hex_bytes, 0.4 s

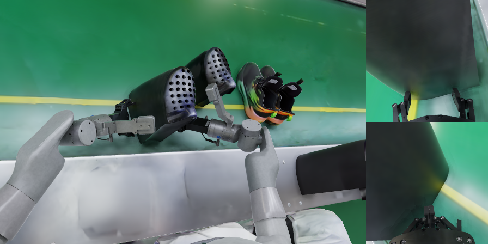R 454 912 387, -78 56 28, 53 34 77, 0. L 336 909 363, 74 50 45, 30 36 -88, 70. Camera 926, 46 82 34, 87 -49 0

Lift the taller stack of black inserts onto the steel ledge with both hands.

81678F89087182A7C8FFF87982A8657D68417EA000
